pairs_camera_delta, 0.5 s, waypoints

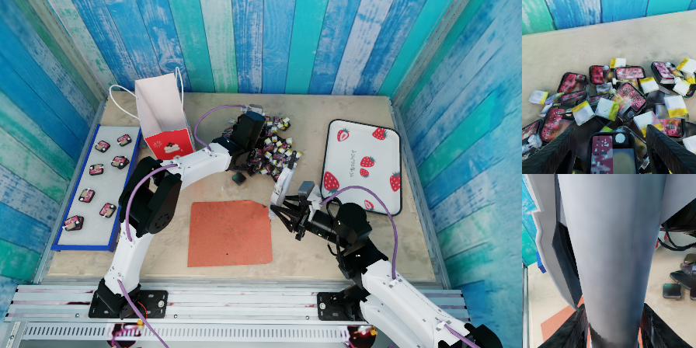R 42 74 696, -87 -38 31, 49 -62 61, 32. L -27 -153 937, 13 -46 88, 98 18 -5, 48. Camera 839, 2 -47 -88

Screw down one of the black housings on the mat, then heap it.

R: position x=-1 y=-3 z=-3 rotation rx=+0.8 ry=+0.0 rz=-0.4 grip=-32 | L: position x=+1 y=-12 z=-8 rotation rx=+2.1 ry=+1.0 rz=-0.5 grip=+14
